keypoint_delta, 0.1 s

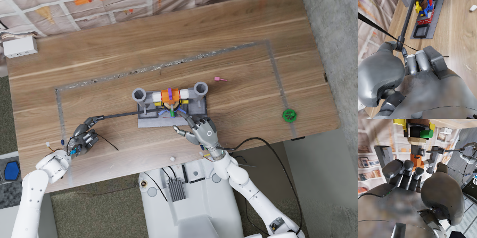R -1 1174 192, -79 26 56, -22 73 -64, 61, tips -58 -124 241, -56 -200 240, -11 -127 172, 11 -127 167, 23 -134 139. L -334 1212 202, 75 5 66, 2 99 -10, 15, tips -68 152 218, -69 178 220, -32 148 127, -13 151 125, 2 166 111. Camera 1384, 0 99 16, 100 0 0

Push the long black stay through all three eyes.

R500500500499503497501497503t500500500i500499500 L508500501501485501501515498t500500500i500500500r500500500
